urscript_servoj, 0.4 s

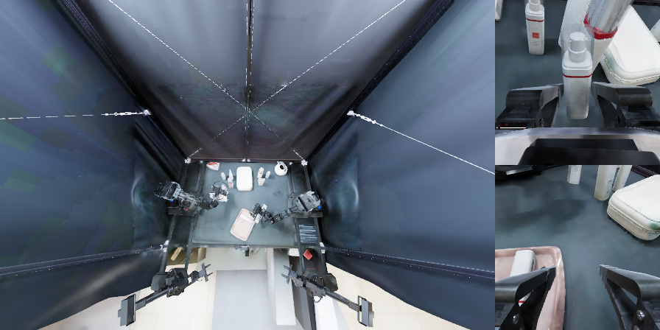R joints 27 12 40 92 -47 -49, -42 -51 67, 46 68 -58, 84 -55 2, 53. L joints -15 -7 56 69 57 -145, 98 185 102, 72 -34 -60, -26 -94 22, 27. Camera -226 8 1254, 44 -1 -90, 1 -100 2
servoj([0.4732, 0.2134, 0.6987, 1.6142, -0.8128, -0.8517]) # right
rq_move(32) # right
servoj([-0.2615, -0.1306, 0.9753, 1.2066, 0.9956, -2.5372]) # left
rq_move(142) # left

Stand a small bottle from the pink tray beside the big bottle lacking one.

servoj([0.5243, 0.2743, 0.5518, 1.7417, -0.7759, -0.9895]) # right
rq_move(31) # right
servoj([-0.1552, -0.0909, 1.1218, 1.5404, 0.9903, -2.6152]) # left
rq_move(255) # left
